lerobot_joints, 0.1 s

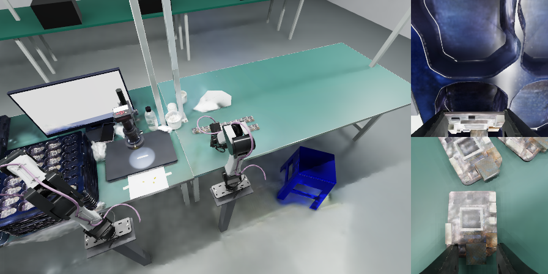R joints -4 85 25 0 14 21, 290 -373 21, 48 -28 -83, -49 -87 1, 26. L joints 35 85 77 -87 6 -55, 196 429 189, -1 -13 -99, 100 1 -1, 36. Camera -377 -16 1021, 58 -23 -78, -37 -93 0
{"right_j1.pos": -4.4, "right_j2.pos": 85.0, "right_j3.pos": 25.4, "right_j4.pos": 0.3, "right_j5.pos": 13.9, "right_j6.pos": 21.2, "right_grip.pos": 29, "left_j1.pos": 35.4, "left_j2.pos": 85.3, "left_j3.pos": 77.3, "left_j4.pos": -86.7, "left_j5.pos": 5.6, "left_j6.pos": -55.0, "left_grip.pos": 40}

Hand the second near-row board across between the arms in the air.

{"right_j1.pos": -4.3, "right_j2.pos": 86.0, "right_j3.pos": 25.0, "right_j4.pos": 2.3, "right_j5.pos": 14.0, "right_j6.pos": 21.1, "right_grip.pos": 30, "left_j1.pos": 35.4, "left_j2.pos": 84.8, "left_j3.pos": 76.1, "left_j4.pos": -86.1, "left_j5.pos": 5.7, "left_j6.pos": -56.0, "left_grip.pos": 34}
